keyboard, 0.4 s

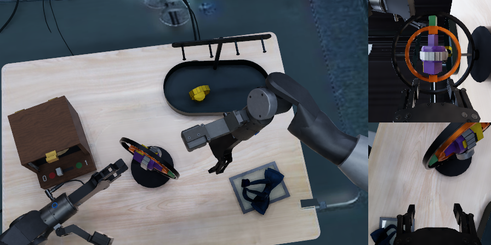R 53 993 230, -45 87 -21, -40 1 92, 67. L -152 1012 209, 79 -1 61, 0 100 2, 48. Camera 1121, 0 95 30, 100 0 0

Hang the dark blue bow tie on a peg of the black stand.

R> d53 f24 w1 i6 q11 l5 L> a10 r6 s6 k4 q9 l9
